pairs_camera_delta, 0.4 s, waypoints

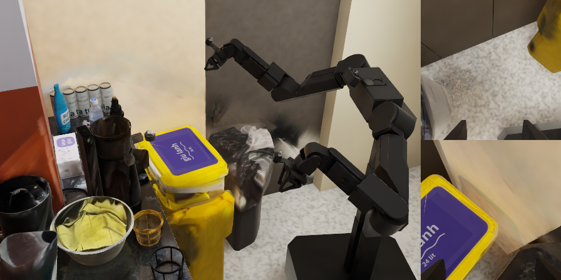R -5 -360 2376, -65 43 62, 37 -53 76, 62. L 250 161 1716, -56 67 48, 3 -57 82, 38. Base. Camera 1262, 0 -83 -56

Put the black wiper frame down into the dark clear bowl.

R: position x=+0 y=+0 z=+0 rotation rx=+0.1 ry=-0.2 rz=-0.2 grip=-1 | L: position x=+0 y=+0 z=-1 rotation rx=+0.1 ry=-0.2 rz=-0.2 grip=+1 | base forward=+19 left=+6 turn_left=+0.2
